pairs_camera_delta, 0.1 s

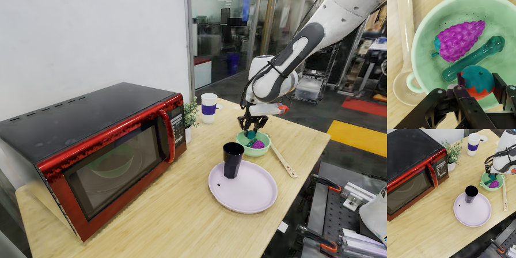R 267 22 879, 1 86 52, -99 9 -12, 39. Camera 554, 0 -85 -53

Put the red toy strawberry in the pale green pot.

position x=-5 y=+12 z=+14 rotation rx=+0.6 ry=-0.2 rz=+0.4 grip=-39
